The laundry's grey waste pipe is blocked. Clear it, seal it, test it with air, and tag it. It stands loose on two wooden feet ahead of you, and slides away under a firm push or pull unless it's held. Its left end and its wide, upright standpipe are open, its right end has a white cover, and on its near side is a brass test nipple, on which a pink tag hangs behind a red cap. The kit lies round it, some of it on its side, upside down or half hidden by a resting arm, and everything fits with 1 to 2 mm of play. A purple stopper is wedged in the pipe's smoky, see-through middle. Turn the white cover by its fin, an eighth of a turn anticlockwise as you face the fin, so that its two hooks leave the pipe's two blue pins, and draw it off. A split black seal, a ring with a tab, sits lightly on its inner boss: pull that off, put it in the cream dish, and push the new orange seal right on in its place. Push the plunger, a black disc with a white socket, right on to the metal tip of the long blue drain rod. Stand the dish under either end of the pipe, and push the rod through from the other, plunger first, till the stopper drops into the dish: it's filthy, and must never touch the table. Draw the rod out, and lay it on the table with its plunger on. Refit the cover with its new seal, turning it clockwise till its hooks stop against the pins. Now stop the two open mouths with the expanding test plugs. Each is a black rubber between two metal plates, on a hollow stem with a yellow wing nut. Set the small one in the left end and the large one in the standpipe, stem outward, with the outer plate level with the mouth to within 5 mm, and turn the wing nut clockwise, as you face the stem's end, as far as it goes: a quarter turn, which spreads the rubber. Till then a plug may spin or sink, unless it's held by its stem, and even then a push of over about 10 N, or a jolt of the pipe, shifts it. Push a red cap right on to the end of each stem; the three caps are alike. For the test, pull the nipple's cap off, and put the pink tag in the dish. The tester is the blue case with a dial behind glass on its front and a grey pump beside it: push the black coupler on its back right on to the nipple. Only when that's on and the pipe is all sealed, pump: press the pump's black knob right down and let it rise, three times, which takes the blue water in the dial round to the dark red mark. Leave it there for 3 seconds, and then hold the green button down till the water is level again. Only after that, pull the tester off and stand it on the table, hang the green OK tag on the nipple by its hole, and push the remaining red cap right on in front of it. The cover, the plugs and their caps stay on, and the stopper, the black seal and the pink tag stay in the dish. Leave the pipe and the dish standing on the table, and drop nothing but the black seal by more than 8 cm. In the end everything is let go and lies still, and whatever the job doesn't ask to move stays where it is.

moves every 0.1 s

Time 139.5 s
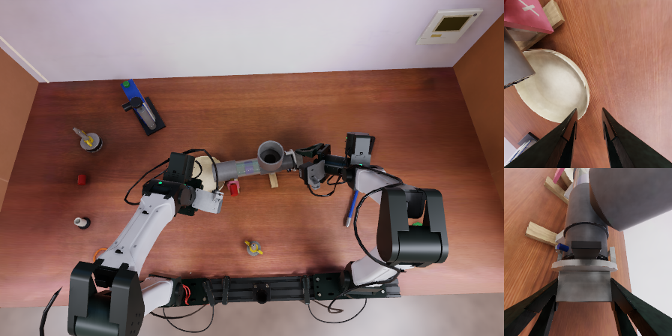C568 R536711340423550539487428568054 L459713312503597524480524405032

R501502497
R501501498
R500501498
R502503500
R504504503
R507504503500499500490
R510504504
R513503506
R514503509
R515503510
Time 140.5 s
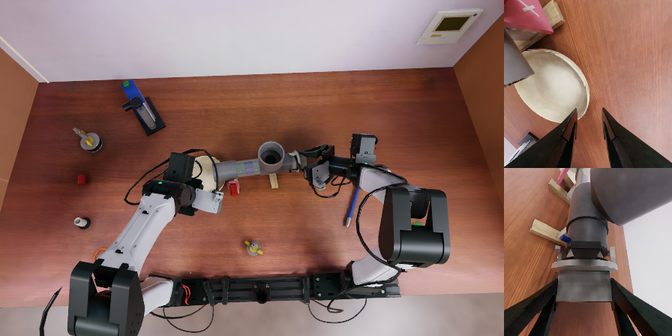C568 R539711339422550538488429569054 L459713312503597524480524405032

R515504510
R512503510
R510503510
R510502510
R509503510500500499490
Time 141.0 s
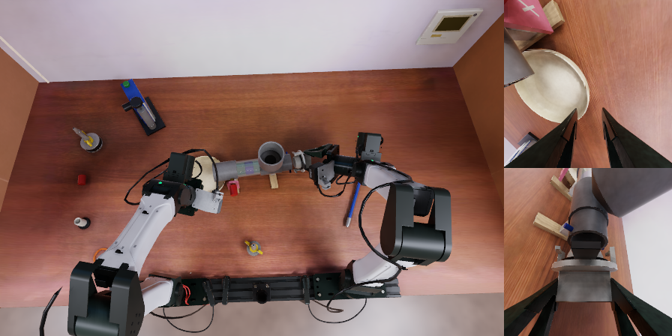C568 R542712339422550537487428569054 L459713312503597524480524405032

R508503510
R506503510
R505503509
R503502506
R503500503501501500490
R503500503
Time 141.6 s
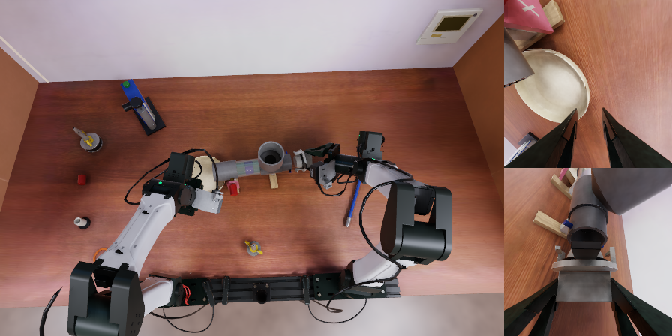C568 R543711340422550537487428568054 L459713312503597524480524405032

R503501503
R503501503
R503501502
R503501503
R503501503
R503501502
R503501502
R503501502
R503501502
R503501502
R503501502
R502502502
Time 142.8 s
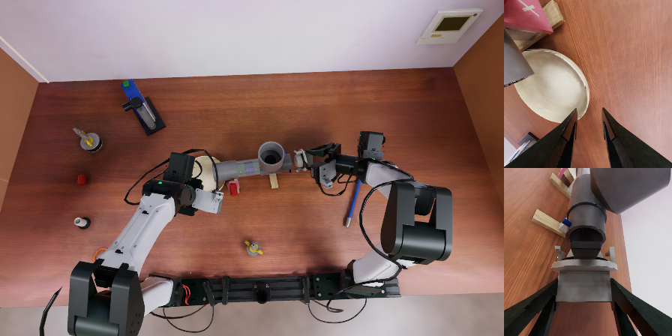C568 R543711340422550538487428568054 L459713312503597524480524405032

R501501501
hold
hold
R501502501
R501502501
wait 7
R504495500497502501490 L506494495498498493500
R507488499494503501490 L513488489497497486500
R514480491486506503490 L527472480496495474500
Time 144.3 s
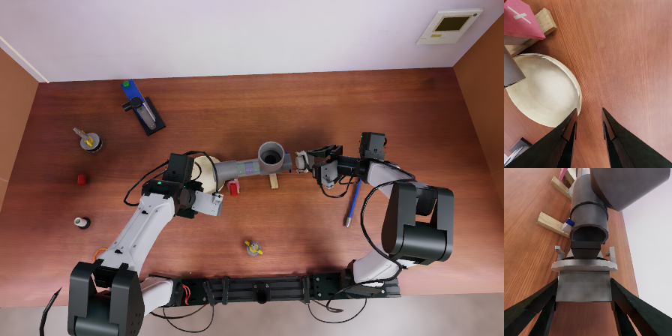C568 R545712337422552535490434575054 L460713308508598518482519404032

R519469489483508504490 L537456476498493465500
R520465483483508503490 L545445475499491459500
R516468477484508502490 L549441475498490457500
R500479468491503499490 L556446483494488455511
R487488463497499497490 L561451492491486453511
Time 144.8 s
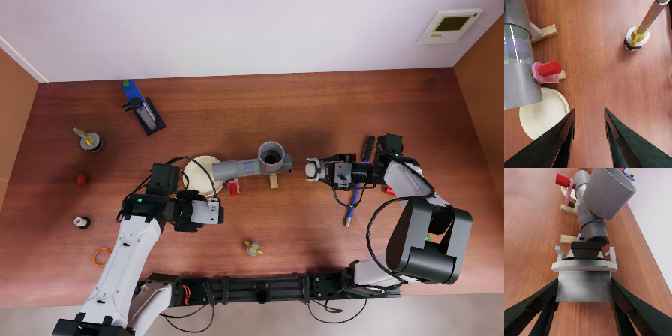C568 R550703325423556528502457590054 L475697297547587514502515401040

R474499449499496496490 L565459503489487455505
R465508441498494496490 L566464508488488457500
R462511440498495496490 L558476506490493466500
R463512444498497495490 L549488503490495474500
R461512458491499496490 L535498498492499484500
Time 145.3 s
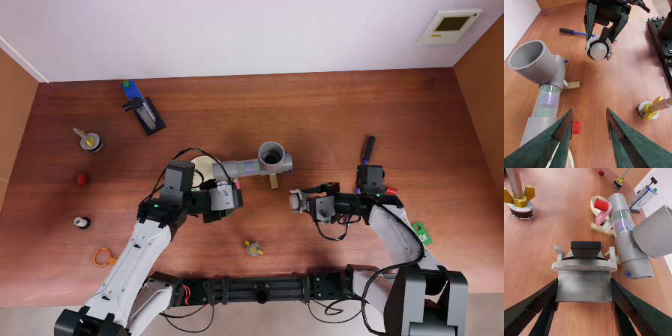C568 R535706302423560523492456589054 L497687304577560520517511402042

R459511472485501497490 L525502495493501491500
R455510491479502498490 L515500495496502495500
R453509502475502498490 L510497497498501496500
R457508510476502498490 L507496497499501496500
R460501518482502498490 L505496498499501497500
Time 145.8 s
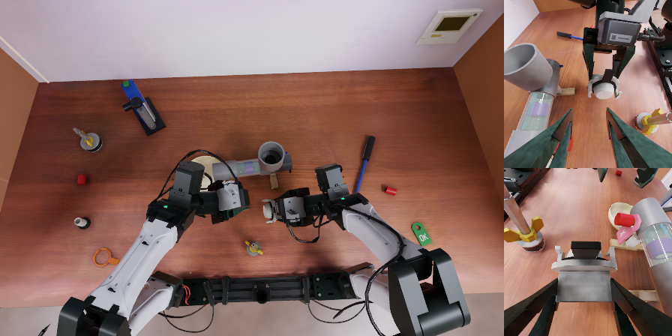C568 R517710298424565503487479597054 L501689303579558518517507402042

R469497517489501499490 L505495498499501497500
R476497514493500499490 L505495498499501497500
R485496510 L505495498499502497500
R490495507 L505495498500502497500
R493495505 L505494498500502497500
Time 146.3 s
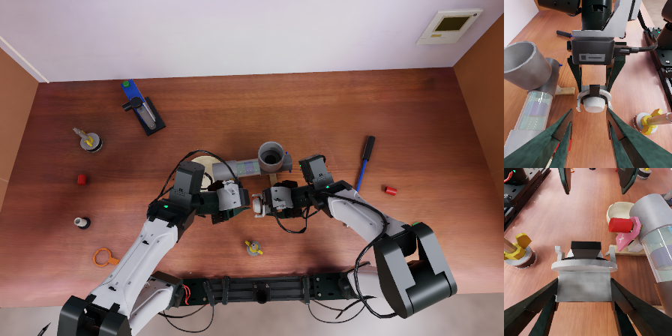C568 R511710300424565497487490599054 L501689303579558518517506402042

R494495505 L505493498500502497500
R494495505503499500490 L505493498501502497500
R495496505503498500490 L505493498501502497500
R495496505503498500490 L505493498501502497500
R495495505503498500490 L505493498501502497500
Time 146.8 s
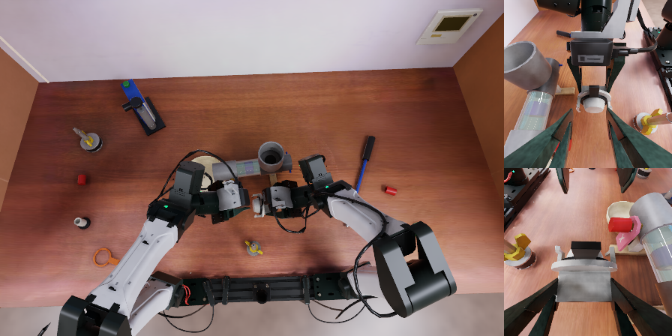C568 R510710300424565497488490599054 L501689303579558517517506402042

R495495505503498500490 L505493498501502497500
R495495505503498500490 L504494498500501497500
R495495504503498500490 L503494499
R495495504503498500490 L502496499
R495495504503498500490 L501496500
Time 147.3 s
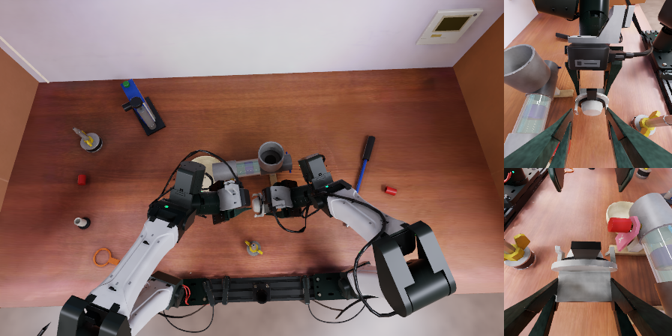C568 R510710301424565497488490599054 L501688302580557516517505402042

R495495504503498500490 L501496500
R495495504503498500490 L501496500
R495495504503498500490 L501496500
R496496502503499500490 L501497500
R498499501 L501496500
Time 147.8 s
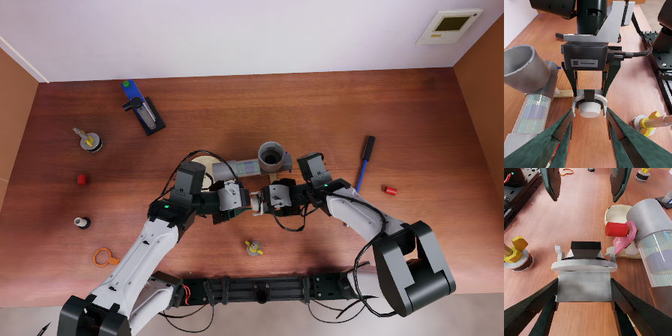C568 R509709302424565498487488598054 L502688302581557516517505402042

L501497500
L501497500
L500497500
L500497500
L500497500
L500497500
L500497500
L500497500
L500497500
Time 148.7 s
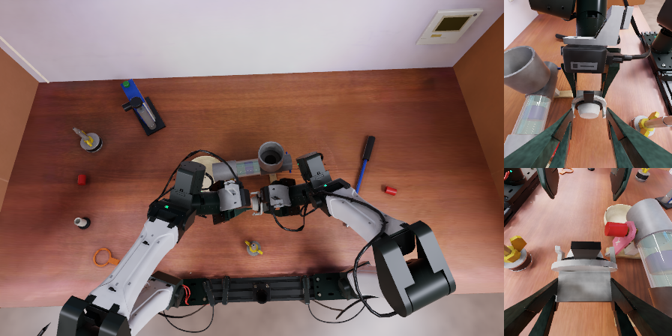C568 R509709302424565498487487598054 L502688302581556516516505401042

L500498500
hold
hold
hold
L504503502
L507505504499499500500
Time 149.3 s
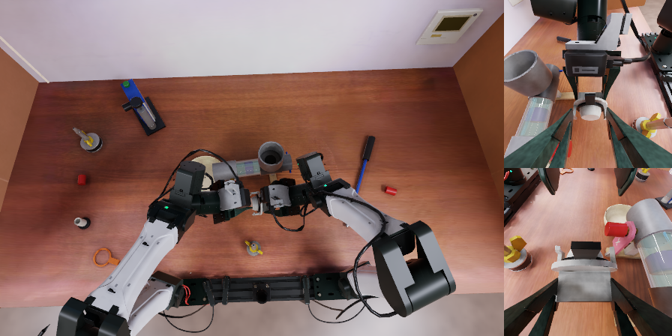C568 R509709302424565498487487598054 L503686303582555517516507402042

L511510504
L511516503496499501500
L509520503495498502500
L507520503495498503500
L503516503496497504500
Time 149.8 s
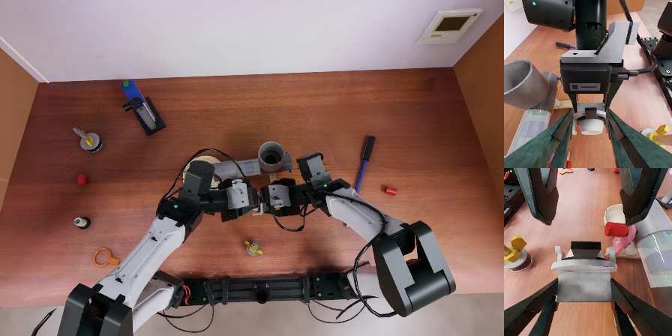C568 R509709302424565498487487598054 L508688304584553516514507401042

L503515503497498504500
L504515503498498503500
L505516503498499503500
L504516502498499503500
L502515502498499504500
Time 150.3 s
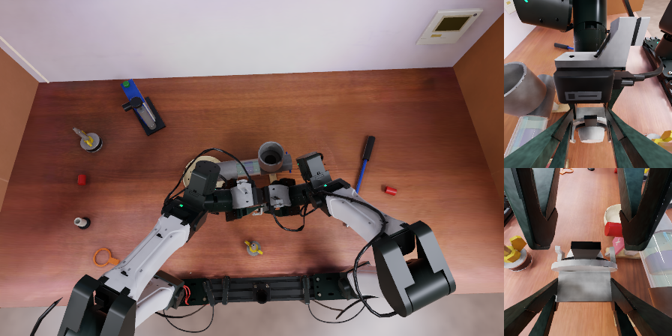C568 R509709302424565498487487598054 L510689304584552515513507401042

L500514501498498504500
L499513502498498504500
L498513502498498503500
L498512503498498503500
L498512502497498503500
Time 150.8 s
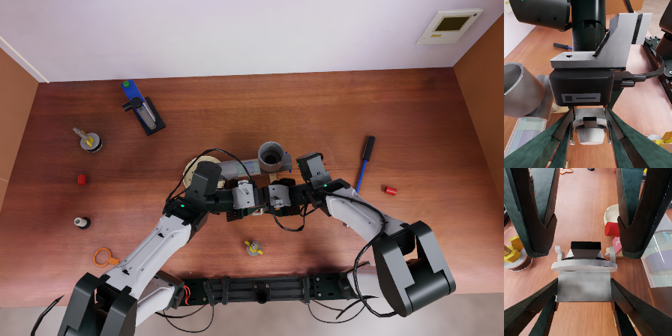C568 R509709302424565498487487598054 L511689304584552515513507401042

L498512502497498504500
L498511502498498503500
L498511502498498503500
L498511502498498503500
L498511502498498503500
L498511502498498503500
L497512502498498504500
L497512502498498504500
L498510501498498503500
L498509501498498503500
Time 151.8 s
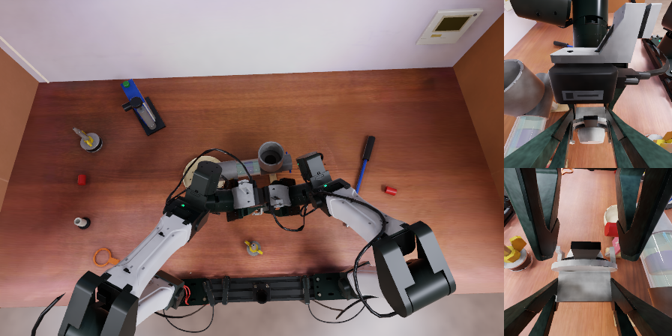C568 R509709302424565498487487598054 L511690304583553515514507401042

L498509501498499503500
L498508501498499502500
L499508501
L499507501
L498507501
L498507501
L499507501
L499507501
L498507501
L498507501
L499506501
L498507501
L498507501
L498506501
L499507501
L499506501
L498506501
L498506501
L499506501
L498506501
L498507501
L499507501
L499506501
L498506501
L498506501
L497509501498498503500
L496512501497498504500
L496512501497498504500
L496512501497498504500
L496510501498498504500
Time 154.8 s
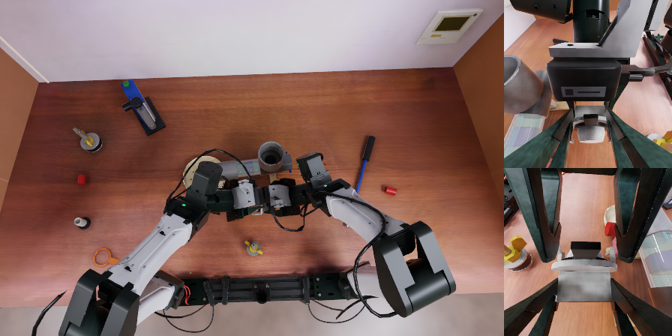C568 R509709302424565498487487598054 L511691304583554515514506401042

L496510501498498504500
L497509501498498504500
L498506501499499502500
L499503501500499501500
L499503501
L499503500
L499503500
L499503500
L499503501
L499503501
L499503501
L499503501
L499503501
L499502501
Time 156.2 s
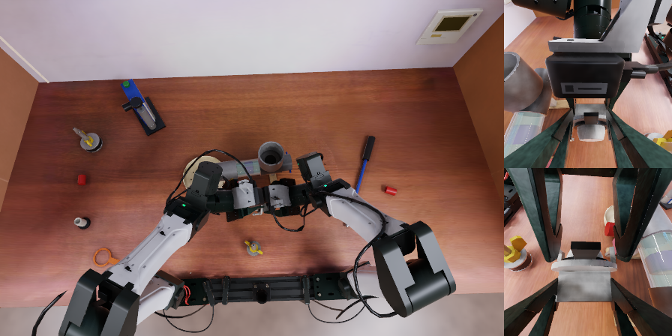C568 R509709302424565498487487598054 L510692304582555516515506401042

L499502500
hold
hold
hold
L500501500500500500466
L500501500500500500466
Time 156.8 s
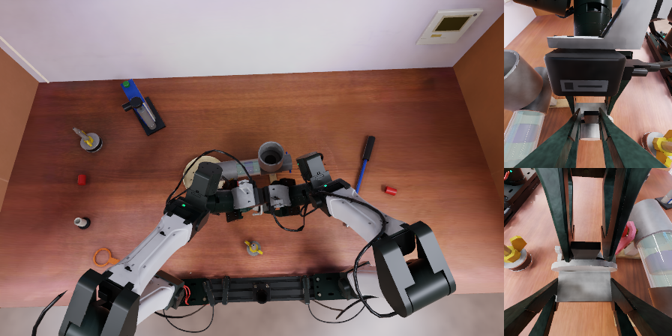C568 R509709302424565498487487598054 L510693304582555516516506401020

L500500500500500500485
L500500500500500500494
L500500500500500500494
L500500500500500500494
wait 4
L497498500501501500490
L493495500502501500490
L489494499503501499490
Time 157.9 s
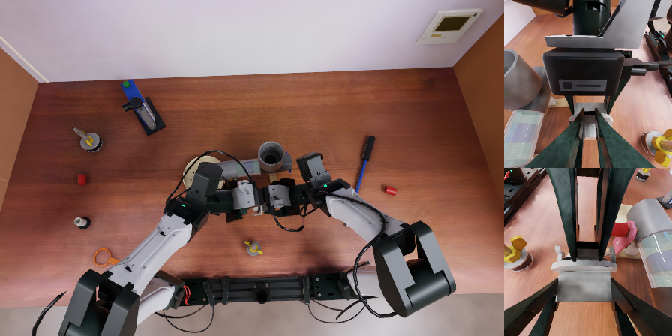C568 R509709302424565498487487598054 L509693304582556516515506401015

L486492497503502499490
L484492497503502499490
L485492497504503498490
L488492497504503498490
L490492497503502498490
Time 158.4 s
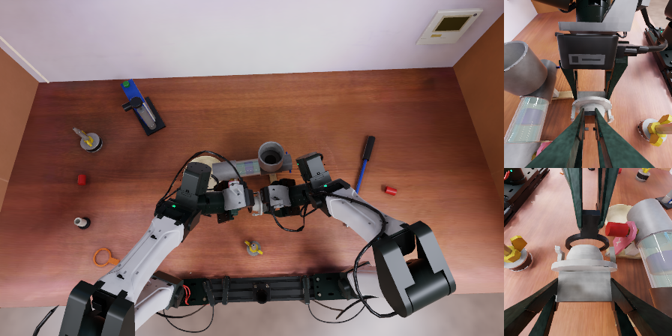C568 R509709302424565498487487598054 L504692304581556517516506402015

L491493497
L492493497501501498490
L494494497
L496494497
L497494497501502498490
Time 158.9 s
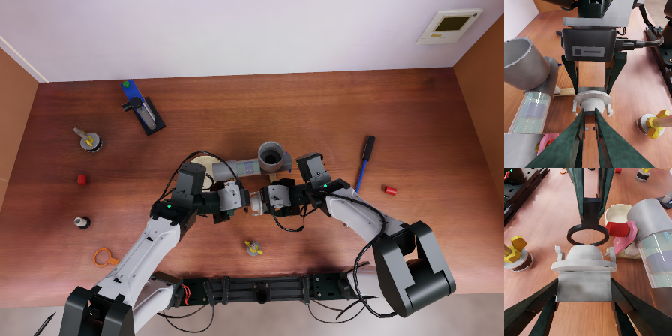C568 R509709302424565498487487598054 L501692304581557517517506402015

L498494497501502498490
L500495498501502498490
L502497498500503498490
L502497498500503498490
L502496498500503498490
L502497498500502498490
L501497499500502498490
L501497499
L501497499
L501497499
L501497499
L501497499
L501497499
L501497499
L501497499
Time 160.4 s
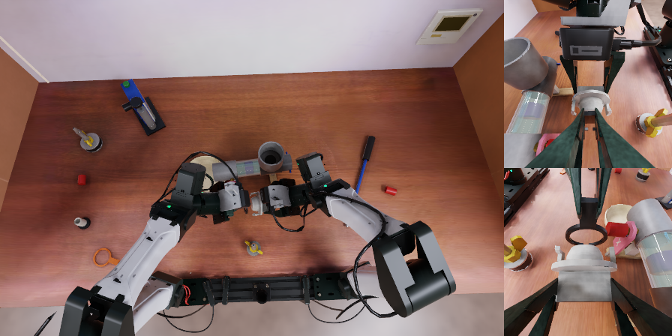C568 R509709302424565498487487598054 L501692303581556516516506401015

L501497499
L501498499
hold
hold
hold
R508500502506498492490 L495494495500499500490
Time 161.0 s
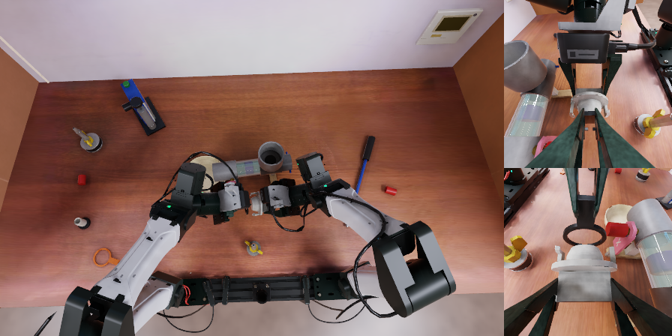C568 R509709301425566498486488598054 L502692302582556515515505401015

R516500504512497484490 L490490490500497500490
R528500509518496471490 L483480486498492501490
R536502513522495462490 L478476483495487502490
R541503513523494455490 L473489492485478505490
R545503512524494452490 L469503505478470508490
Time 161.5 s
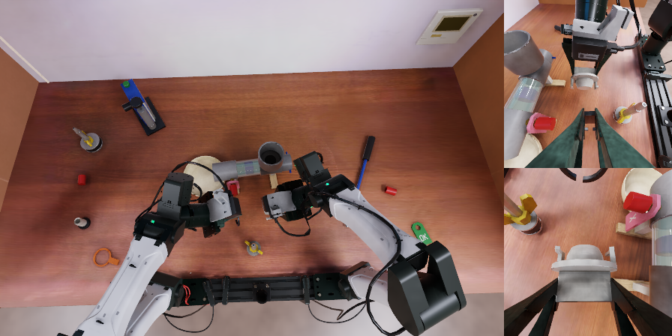C568 R521709300454589504473482594054 L494688295578561517527492404015

R547500512524495450490 L467512517472464510490
R549497513525495450490 L466510525472461511490
R551497513524496449490 L466508531472460511490
R552498512524496448490 L466509531472459512490
R543496519525495450490 L465510531471459512490
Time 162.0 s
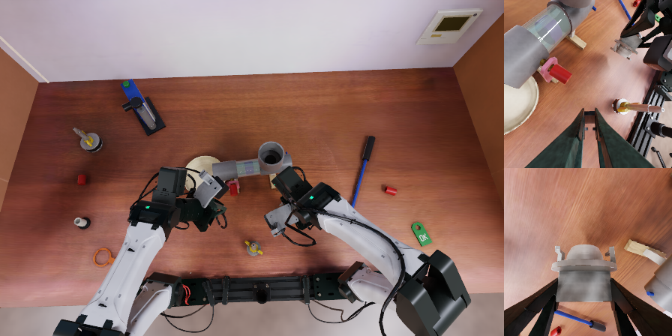C568 R537708300509597524449483585054 L482696301560578517566463435015

R535496526526495452490 L465510530472459512490
R525504532522495456490 L464511530472459513490
R517507534519496461490 L464510529472459513490
R510507533516496468490 L464510529472459513490
R505505530515497474490 L464510529472460514490
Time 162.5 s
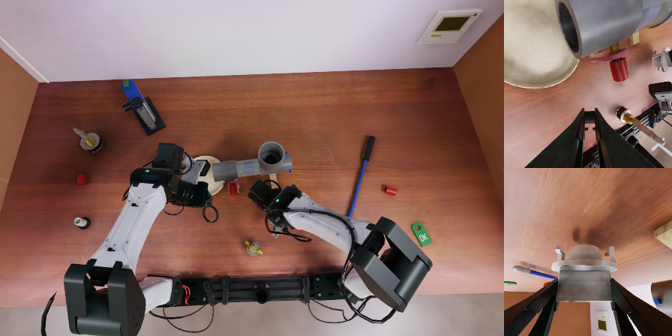C568 R544712308547578541437498577054 L470703310542591502590458491015

R503502524512497481490 L465511527472460514490
R502502519510498485490 L465513526472461515490
R502499514508498489490 L465513525472461515490
R501498511507498491490 L466513525472461516490
R502496509506499492490 L472515530475466515490
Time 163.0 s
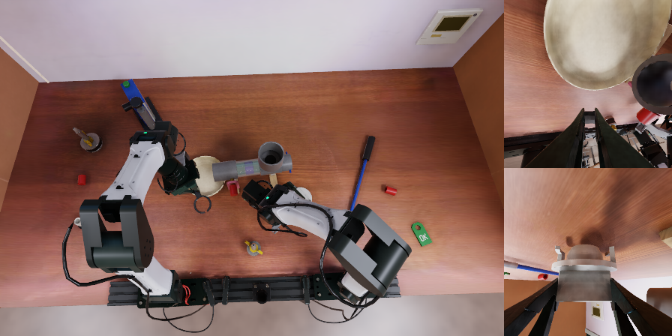C568 R544713312554571545435500576054 L458710317533592478586480548015

R501496508506499493490 L477518535478470513490
R501497507506499494490 L487521541485479511490
R502497507505499494490 L494522543490485509490
R503497506505499494490 L498516534495492507490
R503498506505499494490 L497510524498495506490
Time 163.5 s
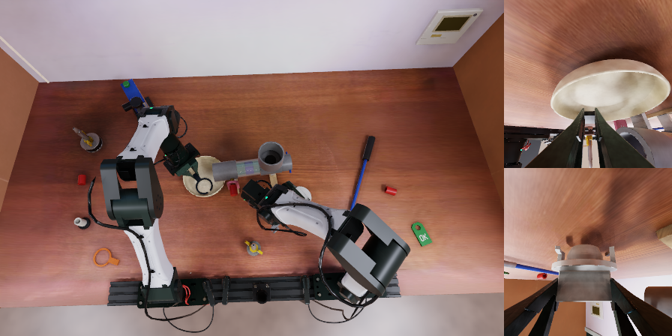C568 R543713312554571546435500576054 L455719330534588468574497568015

R503497506505499493490 L497504513499498506490
R503498506505499493490 L497501508500499505490
R503498506505499494490 L497501504500500505490
R502498506505499494490 L497501503500500505490
R503498505504499494490 L497501503500500505490
R503498505504499494490 L497501503500500505490
R503498505504499494490 L497501503500500505490
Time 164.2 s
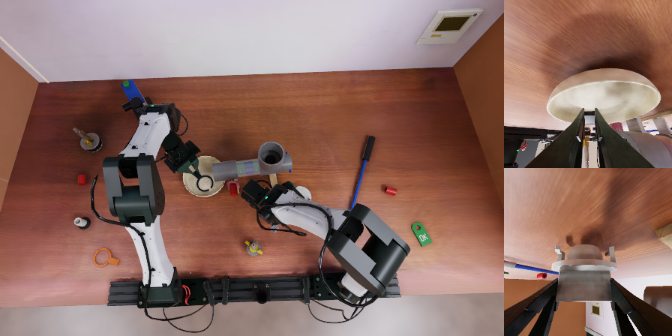C568 R543713312554570546435500576054 L455719332533589468573498569015

R503498505504499494490 L497501503500500505490
R503498505504499494490 L497501503500500504490
R502498505504499494490 L496501504500500504490
R501497504504499496490 L496501504500500503490
R500497503503500498490 L496501503500500503490
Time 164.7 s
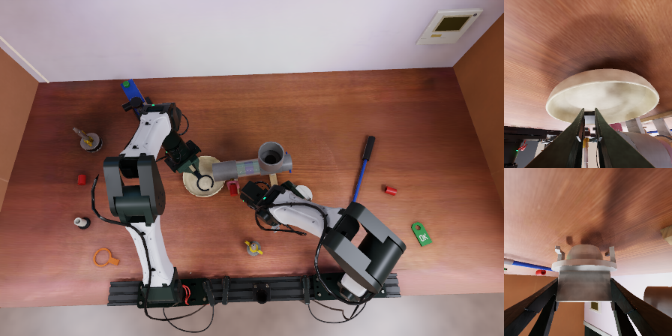C568 R544713313556567548434501575054 L455719332533589468573498569015

R500497503 L497501502500500503490
R500498503 L497501502500500503490
R500499502 L497501502500500503490
L497501502500500503490
L497501502500500503490
L497501502500500503490
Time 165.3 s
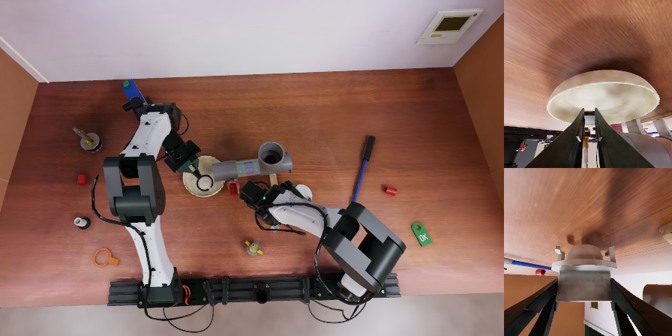C568 R544712313557567549434500576054 L455719332532589468572499569015

L498501502
hold
hold
hold
hold
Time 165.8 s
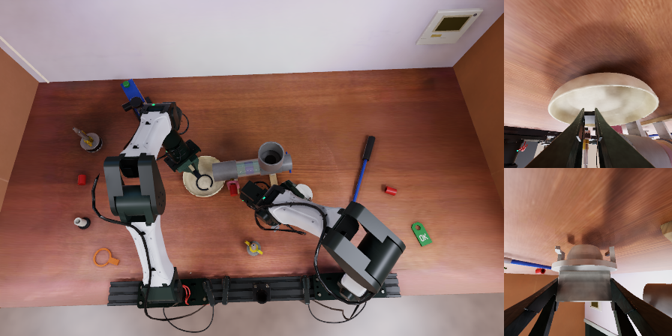C568 R544712314557566549435500576054 L454720333530590468572500569015

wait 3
R503504498499500499490 L499505496498501501490
R507508495498500497490 L498510493497501502490
R507512494498500497490 L499513492497501501490
R507514495498500497490 L501515491
R507514494498500497490 L502516491498500500520
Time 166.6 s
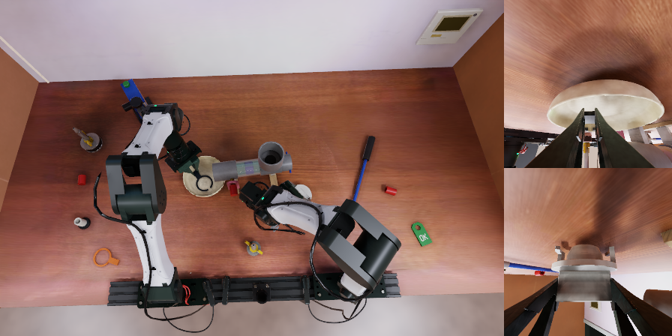C568 R544715314558565549435500576054 L454722333529590468573501568017

R508513493498500497490 L502515489497500500520
R508510493498500498527 L499508494498500500514
R508508493497500498527 L496501498500500500500
R504501495499500500516 L494487502502500500500
R500493497500501502500 L492474505504500500500
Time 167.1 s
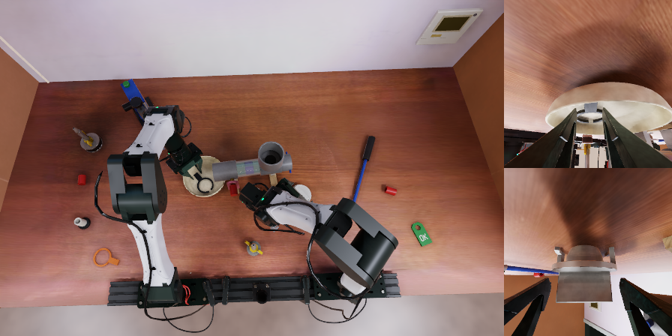C568 R544716314558565550434500576079 L454723332528590466573503568033

R496487492500502503500 L486467503506502502500
R490480489501503505500 L479465501508503504500
R491471482504509510500 L464462491515506508500
R494464477506516514500 L452459484523508512500
R507461470509528519500 L444460471527511515500
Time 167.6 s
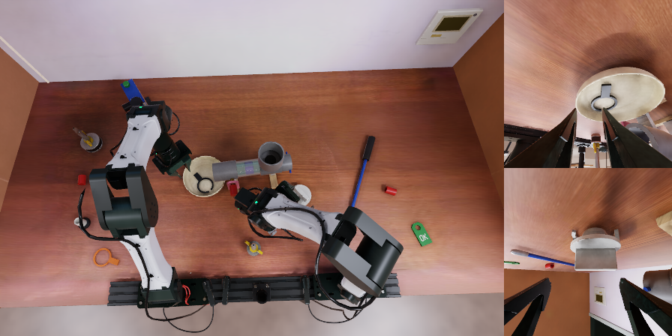C568 R543706308561564546440499580079 L445712330520596479576499565033

R518461465511537522500 L441465463528512516500
R527462461511542522500 L442470459528513516500
R529463461512543522500 L443473457527514516500
R529473475511542522471 L447476458527516516500
R531482489511541521471 L451479460528517516500
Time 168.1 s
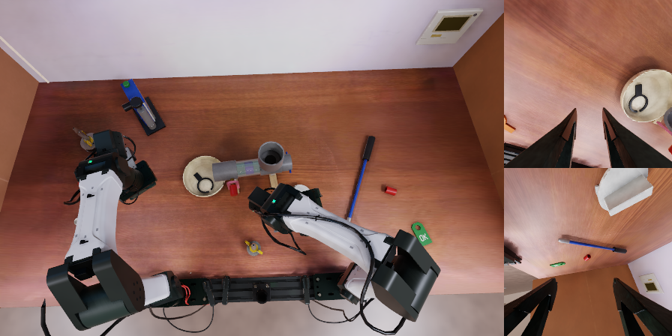C568 R554691294565572526485478596058 L421698317499598520582489556033

R532497509509542520486 L455491462528518516517
R533508521507543519500 L459501464529519515517
R532514530508544520500 L464516466528520514509
R530516534508543520500 L468525469529521513500
R528518535507543521500 L471526470530522514500
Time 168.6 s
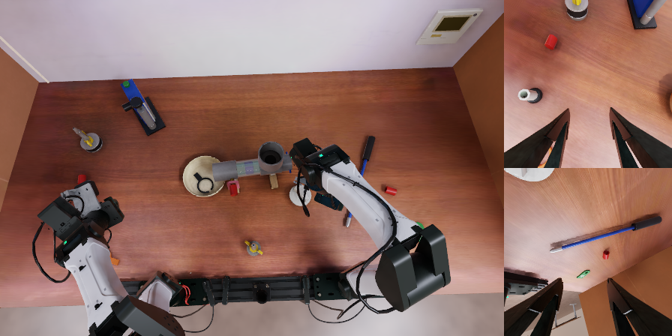C568 R567695306555583501548467582051 L395700303480579558588489545050

R527518536508544521500 L473522472532522516500
R526518537509544522500 L473519475533521518500
R525518539510545522500 L474519475532520517500
R524517540511545523500 L478521477528515512500
R523517542511545523500 L480521481525510509500
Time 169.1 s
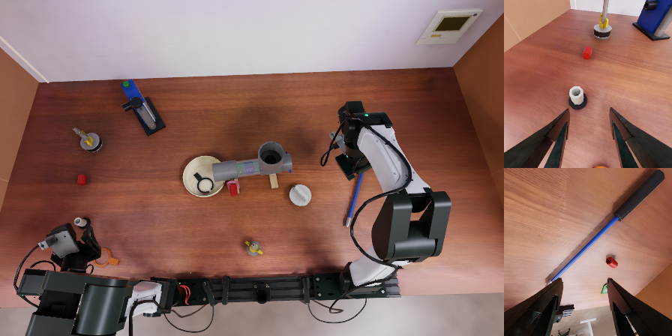C568 R579702324532594488590474534051 L373711289473550582593493535050

R523516542511546523500 L486514493519507507500
R523515544512546523500 L488508502513504505500
R523516543512544521500 L493497508508505506500
R522515542511541520500 L498493509506505504500
R517518532509531516500 L502491507505504504500
